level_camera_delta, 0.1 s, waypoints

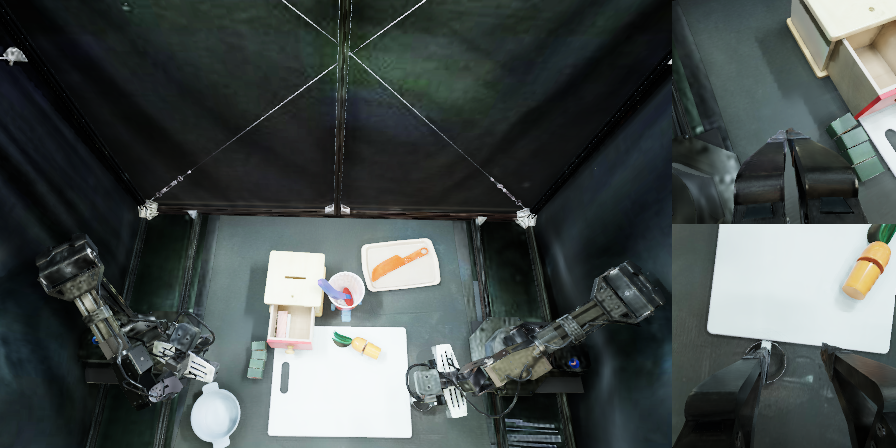R 217 1092 114, -51 86 -2, -14 -6 99, 41. L -294 1071 217, 30 66 69, 92 0 -40, 0. Camera 1232, 1 90 44, 100 -1 0

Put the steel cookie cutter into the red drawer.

R525515489499506500499 L500500500500500500501
